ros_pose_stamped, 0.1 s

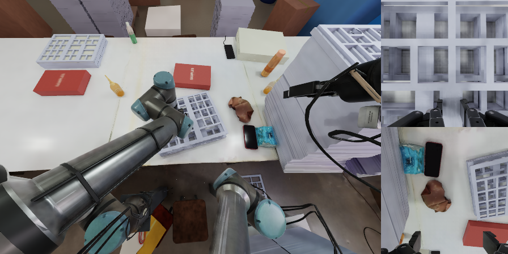R 374 -352 1159, 48 -3 -88, 2 100 -2, 87. L 472 77 808, -6 0 -100, -24 97 2, 28. Camera 167 7 1436, 38 -5 -92, -6 -100 3
right_pose: {position: {x: 0.3735, y: -0.3524, z: 1.1593}, orientation: {x: 0.007, y: 0.969, z: -0.011, w: 0.246}}
right_gripper: {position: 0.0874}
left_pose: {position: {x: 0.4724, y: 0.0770, z: 0.8080}, orientation: {x: 0.122, y: -0.992, z: -0.006, w: 0.029}}
left_gripper: {position: 0.0276}

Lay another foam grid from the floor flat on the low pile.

right_gripper: {position: 0.0875}
left_pose: {position: {x: 0.4701, y: 0.0741, z: 0.8048}, orientation: {x: 0.120, y: -0.992, z: -0.006, w: 0.031}}
left_gripper: {position: 0.0000}
